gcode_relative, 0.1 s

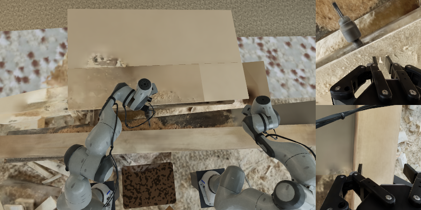R 315 -672 157, -36 -20 -91, -93 0 37, 85. L 594 41 153, 5 12 -99, 46 88 13, 23. Camera 222 -21 1489, 23 -3 -97, -11 -99 1

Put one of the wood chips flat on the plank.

T1 G91 G1 X0.0 Y0.0 Z0.0 A0.0 B0.0 C0.0 S84.9
T2 G91 G1 X0.1 Y0.1 Z-0.9 A0.0 B0.0 C0.0 S23.6
